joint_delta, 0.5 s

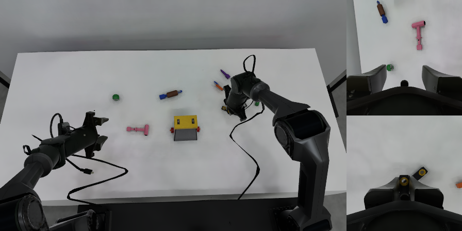R joints 11 132 -88 -2 52 88, 404 -173 60, 1 -1 -100, 93 37 0, 15. L joints 14 83 -28 -75 27 4, 296 286 170, 55 -32 -78, -79 11 -60, 58. Camera 20 38 954, 38 2 -93, -1 -100 -2

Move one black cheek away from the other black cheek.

R454442612495446337485 L500500500500500500501
